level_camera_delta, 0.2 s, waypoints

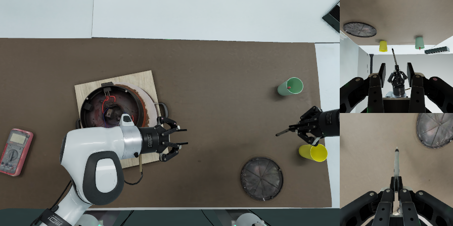R 448 638 25, -21 97 -8, -34 -15 -93, 8. L 57 610 -4, 84 54 7, -6 -3 100, 40. Camera 879, 2 99 12, 100 -2 0

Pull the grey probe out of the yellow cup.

R439490509510472516492 L594519524497499500501
